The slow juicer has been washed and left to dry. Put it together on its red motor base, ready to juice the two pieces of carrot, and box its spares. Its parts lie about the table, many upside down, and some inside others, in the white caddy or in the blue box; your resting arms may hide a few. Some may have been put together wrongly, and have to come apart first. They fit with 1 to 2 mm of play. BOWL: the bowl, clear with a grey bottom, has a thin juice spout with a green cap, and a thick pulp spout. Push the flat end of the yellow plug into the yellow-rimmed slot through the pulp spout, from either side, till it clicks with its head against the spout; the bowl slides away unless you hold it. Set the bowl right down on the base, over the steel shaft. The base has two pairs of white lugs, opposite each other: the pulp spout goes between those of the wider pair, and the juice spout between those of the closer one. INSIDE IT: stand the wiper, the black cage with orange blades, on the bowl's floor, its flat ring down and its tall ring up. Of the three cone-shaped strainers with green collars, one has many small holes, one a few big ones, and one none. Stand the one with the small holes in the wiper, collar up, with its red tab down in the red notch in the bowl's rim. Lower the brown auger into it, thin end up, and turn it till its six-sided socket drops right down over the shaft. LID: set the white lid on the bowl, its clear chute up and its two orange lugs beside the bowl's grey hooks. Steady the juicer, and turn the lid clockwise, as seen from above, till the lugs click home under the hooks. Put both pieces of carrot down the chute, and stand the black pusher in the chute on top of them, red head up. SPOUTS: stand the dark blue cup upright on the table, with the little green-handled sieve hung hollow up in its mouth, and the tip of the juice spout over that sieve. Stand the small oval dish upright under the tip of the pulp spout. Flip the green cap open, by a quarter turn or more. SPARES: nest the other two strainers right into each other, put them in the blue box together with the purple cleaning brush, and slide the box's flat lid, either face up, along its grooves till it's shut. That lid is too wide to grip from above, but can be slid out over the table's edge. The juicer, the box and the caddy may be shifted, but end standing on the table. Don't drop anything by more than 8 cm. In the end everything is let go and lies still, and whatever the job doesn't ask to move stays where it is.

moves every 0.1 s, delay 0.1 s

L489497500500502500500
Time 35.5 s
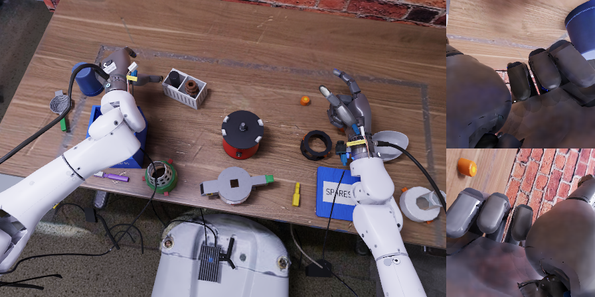C569 R565668359420492560450453427095e579641213 L444682379526591532423500564095e400627257

L477493499500504499500
L464490499500504501500
L459490498500503502500
L462491498500503502500
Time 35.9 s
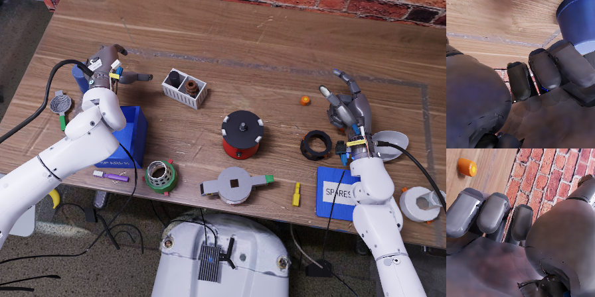C569 R565668359420492560450453427095e579641213 L436679379529591530427501568095e392623255

L462491498499504503493
L462491498499505504493
L461489499499504504500
L461491498498504504500
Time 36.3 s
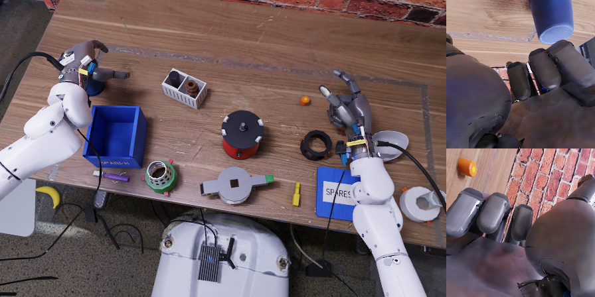C569 R565668359420492560450453427095e579641213 L422675379528592527431499573088e382614250

L459491498497505505500
L459492498497505506500
L463493500496505506494
L469497500496504506494
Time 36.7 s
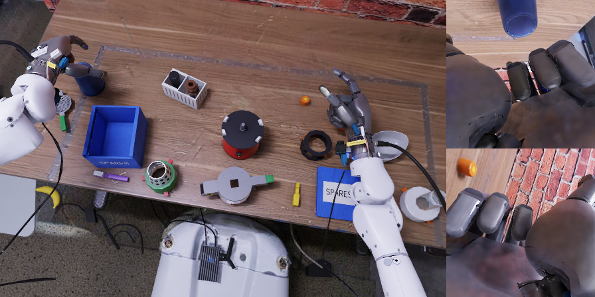C569 R565668359420492560450453427095e579641213 L409672378525595521437499578086e375605248

L474496501497503505500
L480497500497503504500
L484498500498503503500e498499497
L488498500e500503496
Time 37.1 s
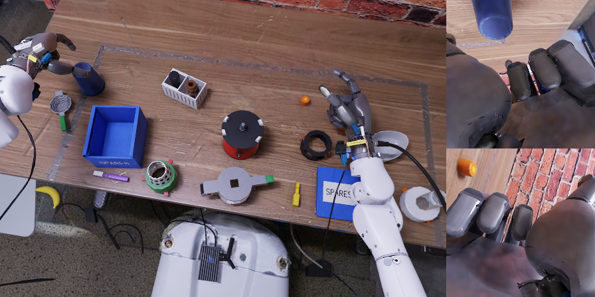C569 R565668359420492560450453427095e579641213 L400671378519597516442499581082e373600247

L492504499498501501500
L495509499497502502500
L496507501498502502500
L496506501498502502500
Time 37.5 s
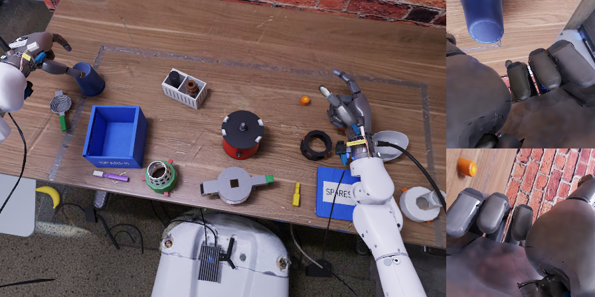C569 R565668359420492560450453427095e579641213 L396673378517598513444499583082e373601247

L496506501498502502500
L497504501
Le503507499
Le502507499
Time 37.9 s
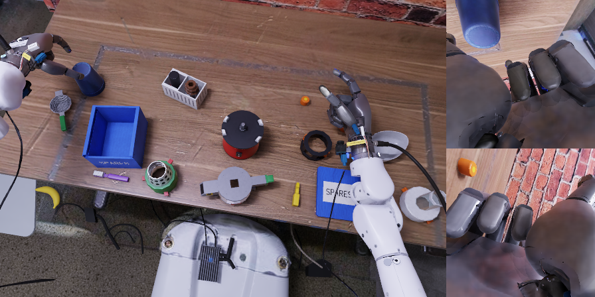C569 R565668359420492560450453427095e579641213 L395674378515598510446500584082e374601248

L501502499
L501503498
hold
hold
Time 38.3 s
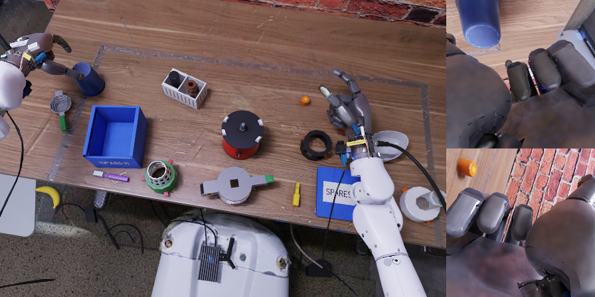C569 R565668359420492560450453427095e579641213 L395674378515598510446500584082e374603247

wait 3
L500510501499500501500
L500518501
L501516500
L502512501
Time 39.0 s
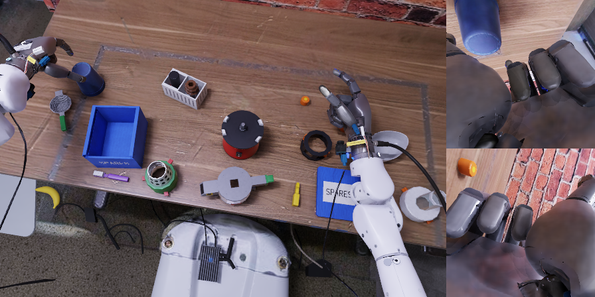C569 R565668359420492560450453427095e579641213 L395679378514599509446500584082e375605248

L502511503
L502512502
L502510501
L501507501
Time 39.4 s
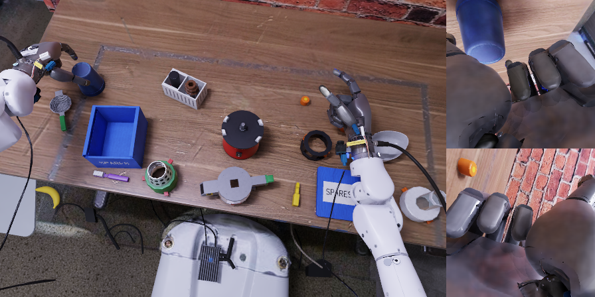C569 R565668359420492560450453427095e579641213 L396683378514599509446500584082e377607249

L501504501
L501504501
L501505501
L501507501
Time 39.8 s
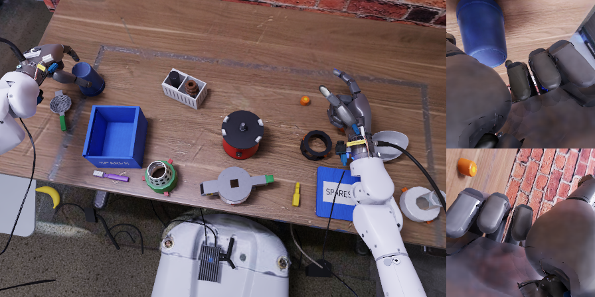C569 R565668359420492560450453427095e579641213 L396685379514598509445500584082e378608249

L501505501
L501502501500500500460
L500500501500500500460
L500500501500500500460
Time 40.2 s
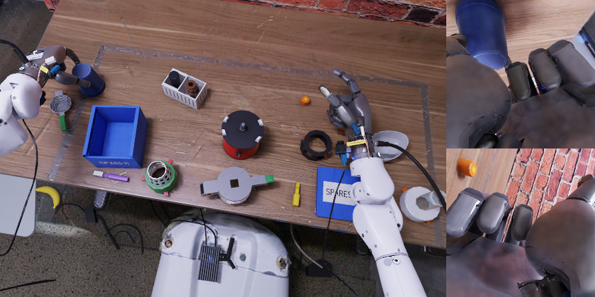C569 R565668359420492560450453427095e579641213 L396687379515599509446500584058e378609250

L500500501500500500460
L500500500500500500460
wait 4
L500486500
L500473500
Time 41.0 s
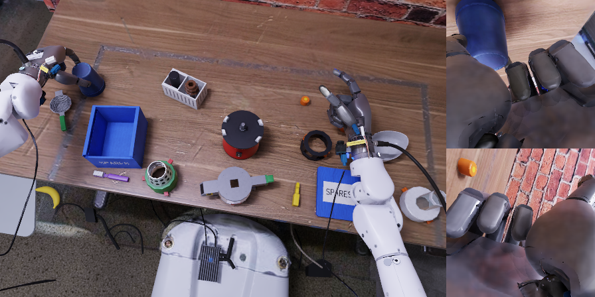C569 R565668359420492560450453427095e579641213 L397687379515599509446501584058e378609250

L498462502
L497461502
L498473501
R496499499501497497500 L503473504502500496490
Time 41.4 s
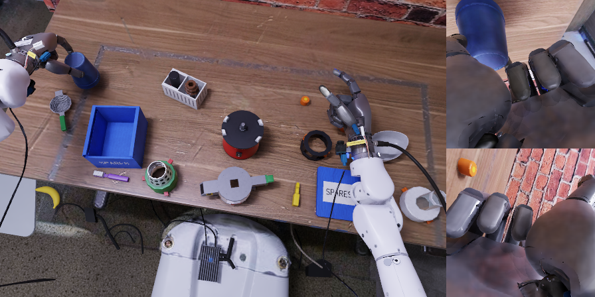C569 R565668359420492560450453427095e579641213 L397674379515598509446501584058e375603248

R493498497503494493500 L508469506503501491490
R496498499502496495500 L505476505503501494490
R489496497502495494500 L511482505503500492490e501508496
R478493492504491491500 L524485504503501488490e504514496
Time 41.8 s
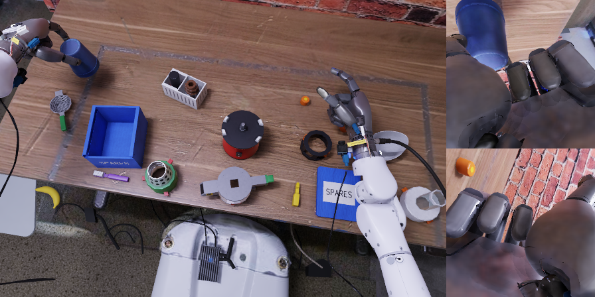C569 R562667358417496555451458423095e581640214 L400664381524596512446503584058e373600247

R478491493504491492500 L525487504503501488490
R476491492504492492500 L526489500503501488490
R471490490504491490500 L531487498504502487490
R471490490504491491500 L531489496503502488490
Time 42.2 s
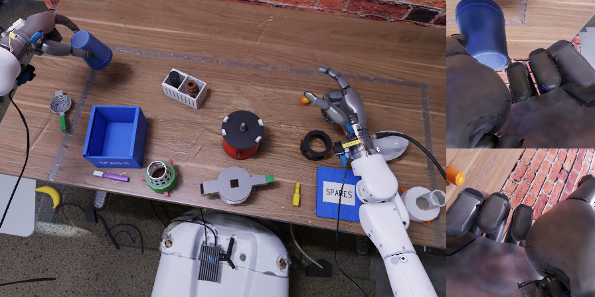C569 R553664355411504545456469416095e583639213 L410658382541590516449508586058e374604246

R471491489504492492500 L530492491503501488490
R469490489504491491500 L532492488503501488490
R467488488504491491500 L533494485503502488490
R468489489504491491500 L532495481503502488490
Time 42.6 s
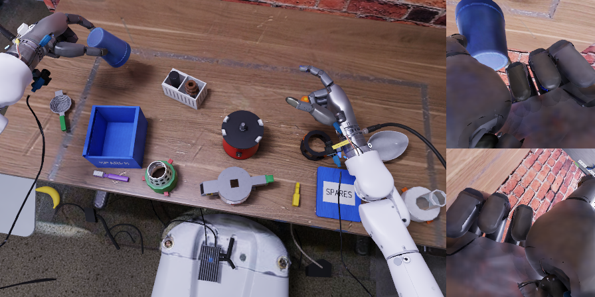C569 R541660350407514534464479409095e585638213 L423653379556581519452512587058e374608242

R467489489504491492500 L530497478503501488490
R467489489504492492500 L530498477502501488490e503517480
R478492492502495494500 L520501484501501492490
R479492492502494494495 L519500483502501493490
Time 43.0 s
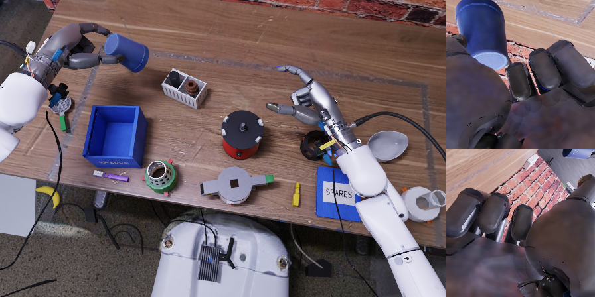C569 R529656346406523524472487405095e588637213 L435651371568570521456516588058e375613236

R473491491504493492495 L522498478503501491490
R466488489504491492500 L528499472502502489490
R478491492503494495500 L517503481500501493490
R479492493503495495500 L515502480501501493490
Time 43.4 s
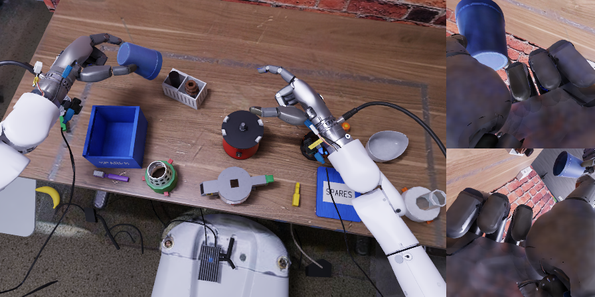C569 R518653343407532517480494402091e589635213 L443650363576561522460518590058e376617229

R474493491503493492500 L518499476503500491490
R467489489504491491500 L524502469502501490490
R479491493503494495500 L516504478500501493490
R479492493503494495500 L513503478501501493490
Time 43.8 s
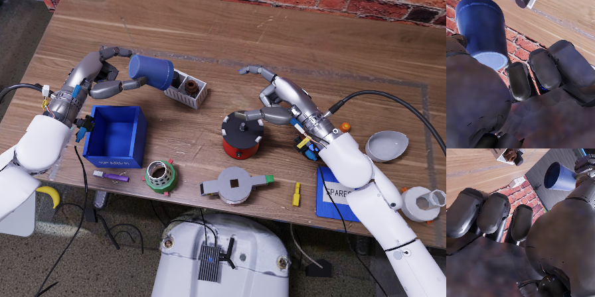C569 R509650339409540510489500401091e590634216 L451649354583551523463519591058e377621222

R474494491503493492500 L515500474502500491490
R468490490504492491500 L520503467502501490490
R479493494503494495500 L513504477501501494490
R482495495503495496500 L511505479500501494490
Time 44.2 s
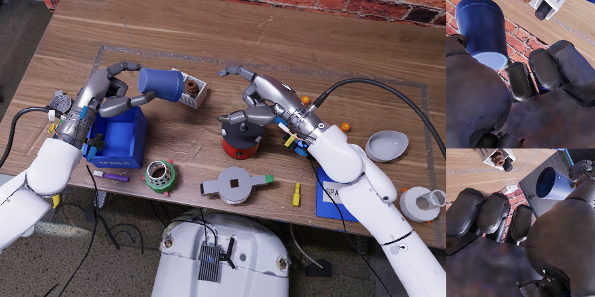C569 R499648336413549504498504400091e590633219 L457649345588541524466520592058e378624214

R482499495502495494500 L510502478501500492490
R481497494502494494500 L511504476501501492490
R484496495503495495500 L509506480501501494490
R487497497502496496500 L506505485501500496490
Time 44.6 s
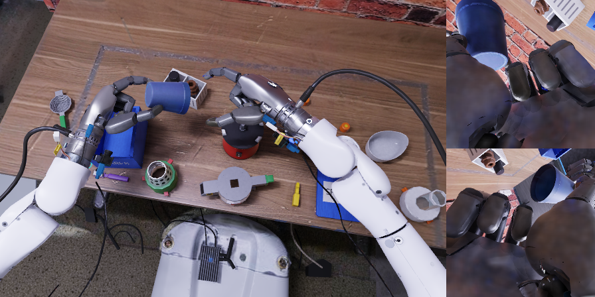C569 R493647334417556499506508400091e589632222 L461649337592531523470521593058e380626209

R490498497501497498500 L504504489500500497490
R492499498501497498500 L503503491500500496490
R492501498501497497500 L503502492501500496490
R492502499502497497500 L503503493500500496490
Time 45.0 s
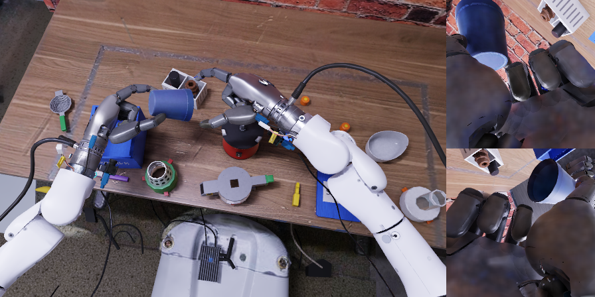C569 R489647333419559497511509401091e588632224 L463650332594526523471521593058e381627205

R492502499502498497500 L502503493500500496490
R492502499501498497500 L502502493501500496490
R492501498501497498500 L502503493501500497490
R495500499 L501502496
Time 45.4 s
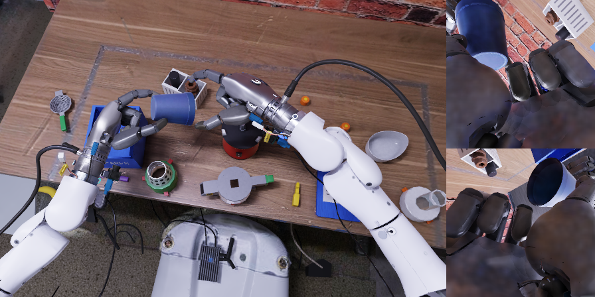C569 R486647332422562495514511402091e588632226 L464650330595521523473521594058e383628204

L500502499
hold
hold
hold
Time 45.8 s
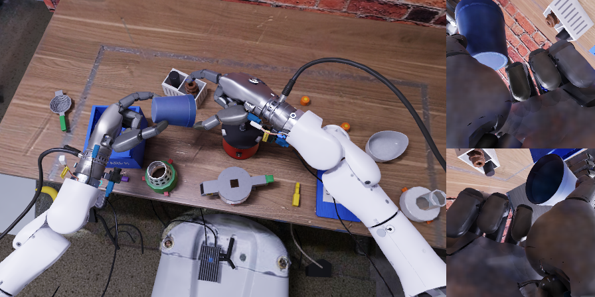C569 R485647332422562495515511402091e587632227 L465651329595520523473522594058e383629203

hold
R495507500499501500500
R492513500499501501500
R493511498
R493510498
R492507499
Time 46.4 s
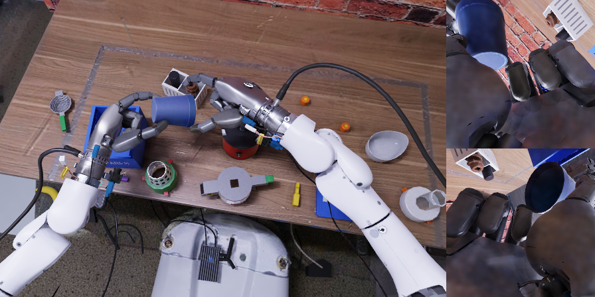C569 R483651332422562495515510402091e585633227 L465651329595520523473522594058e384629203

R492507499
R494506500
R495505500
R495504499
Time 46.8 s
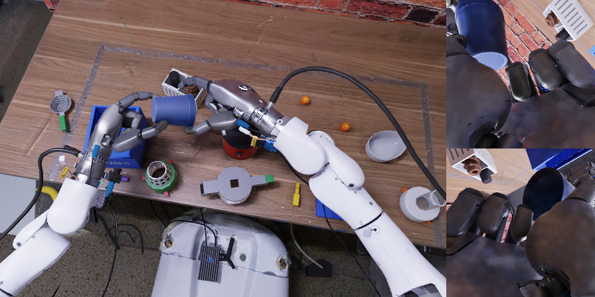C569 R480653332422562495515510402091e584634228 L465651329595520523473522594058e384629203

R494504499
R495504500
R497503500499500500460
R500502500500500500460
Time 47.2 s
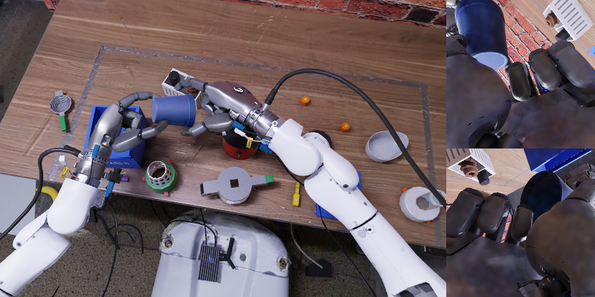C569 R478655332422562495515510402079e582634228 L465651329595520523473521594058e384629203

R500500500500500500460
R500500500500500500460
R500500500500500500460
hold
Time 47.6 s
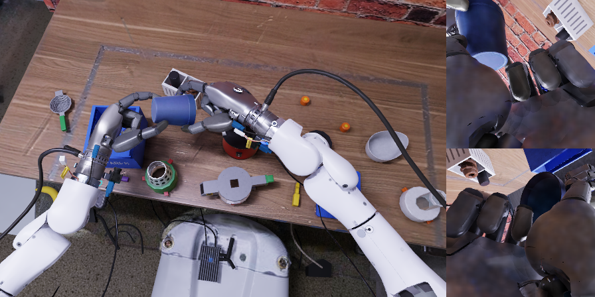C569 R478655332422562494515510402068e582634228 L465651329595520523473521594058e384629203

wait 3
L500500500500500500527
L500500500500500500527
L500500500500500500519
hold
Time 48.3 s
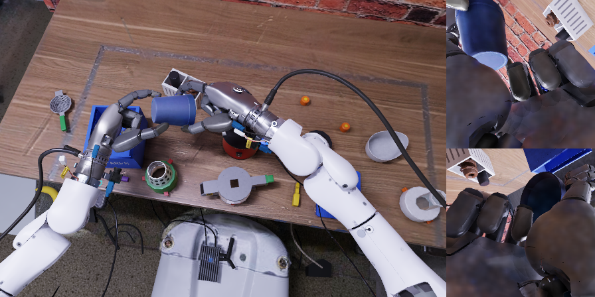C569 R478655332422562494515510402068e582634228 L465651329595520523473522594078e383629203

hold
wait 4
L489497497
L478495495
L472496493
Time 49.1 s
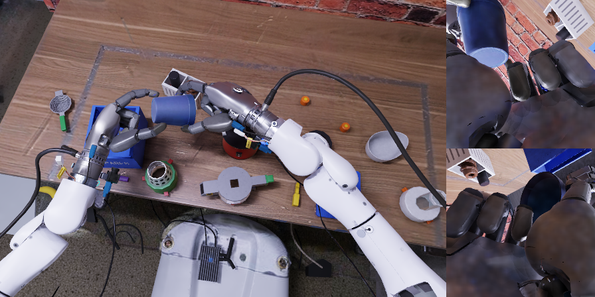C569 R478655332422562494515510402068e582634228 L462649329595519523473521594078e383627202

L471499493
R501500501502500496490 L481501495501501505500
R501501501503500492490 L491502498504502509500
R501500500504498487490 L494499499507504513500
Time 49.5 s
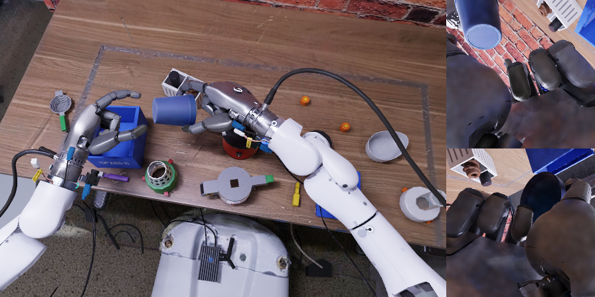C569 R478656332424565496515511402068e583634229 L454648327595523523473518595078e378622200

R501501499506498484490 L490497501508505515500
R501500501507498483490 L486496502509505516500
R500502500506497482490 L485496502509505517500
R501503501506497482490 L484497502509505517500
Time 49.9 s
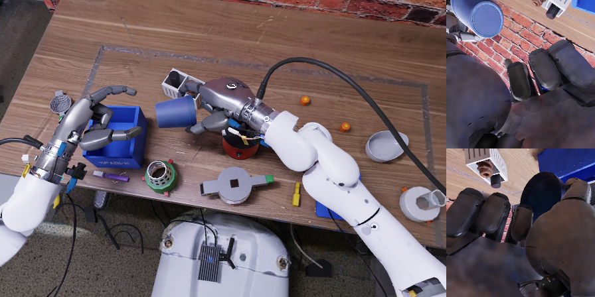C569 R480657332442581500520514403068e585631232 L451646327590540520478501598078e374617203

R502502501506498483490 L483497502510505517500
R502504500506498483490 L481499502509505517500
R502504500506498483490 L481500502509505517500
R502505500506497483490 L480501502509505517495
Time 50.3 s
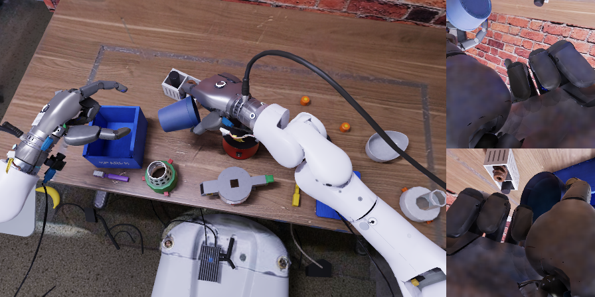C569 R482660333465593506527516405068e585627237 L445645327579557520488483598078e370611205

R501505500506497482490 L479501503509505516495
R501505501506498482490 L479501503510505516494
R500505500506497483490 L479502503510505517500
R500506500506497483490 L478503503509504517500
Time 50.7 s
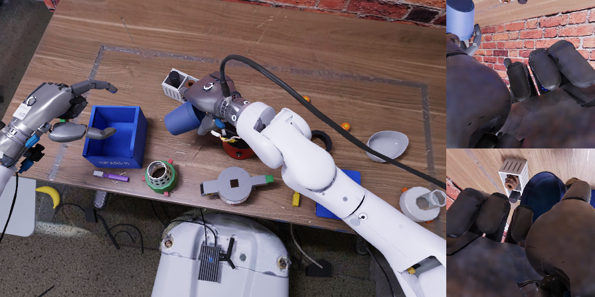C569 R484662334490598514534517407068e583624242 L437646327565572524501468595072e368606208

R501507500505498483490 L478504504509504516500
R500507500505498483490 L478505503509505516493
R501508500506497482490 L478506503510505516493
R502509500506497482490 L478506504510505516495
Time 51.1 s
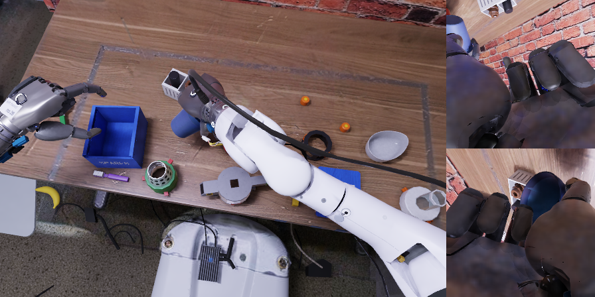C569 R486665335515596523540515410068e579622248 L429648328549582530517457589065e366602210

R502509500505497482490 L478508504509505516500
R502510500505498482490 L478508504509505516500
R502510501506498482490 L479509504510505516500
R501511500505497482490 L479511503510505516493
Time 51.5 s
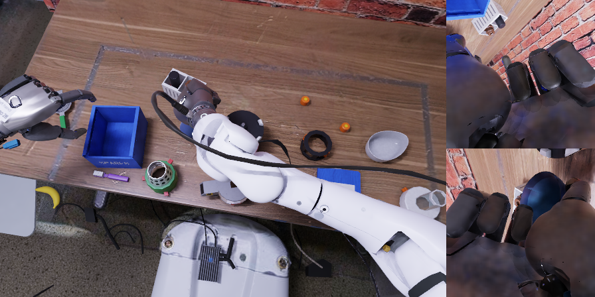C569 R488669336541585533546511412068e573620253 L420653329529587540538451579061e366600212

R502511499505497482490 L479512503509504515493
R502511500506498482490 L479513504509504515495
R502513500505498482490 L479515504510505516500
R501514499505498482490 L479516503510505516495
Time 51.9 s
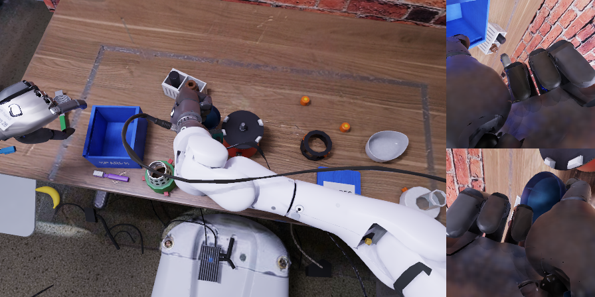C569 R489672337558571540551507414068e567619256 L412658330514586550553451570051e365598213

R502514500506498482490 L480517503509505516500
R500515499504498485490 L481519503509505516500
R500515498503498487490 L481520503509505516500e501505498
R500508499502499493490 L481523502509505516493e502507498
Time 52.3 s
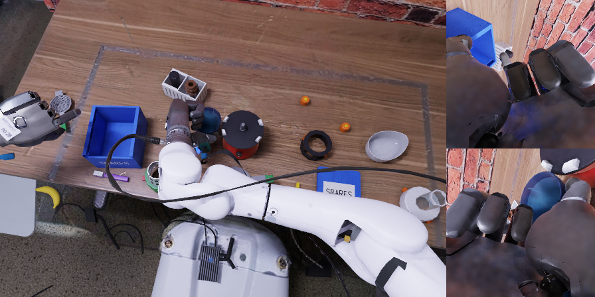C569 R490677337571553546554501416068e559619258 L404665331498579561569457558046e365598213

R500504499 L482521504510504514493
L483522504509505515500
L483524503509505515500
L484524504509505516500
